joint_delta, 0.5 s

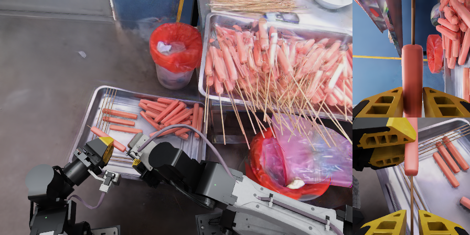R joints 59 57 49 -29 7 4, 182 35 414, 51 62 -60, 78 -63 1, 10. L joints 3 33 12 17 50 95, 238 117 410, 68 -73 -5, -2 5 -100, 17. Camera -13 -8 995, 47 -11 -87, -12 -99 6

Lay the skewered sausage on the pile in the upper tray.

R501502501501501501490 L486489497495488497497
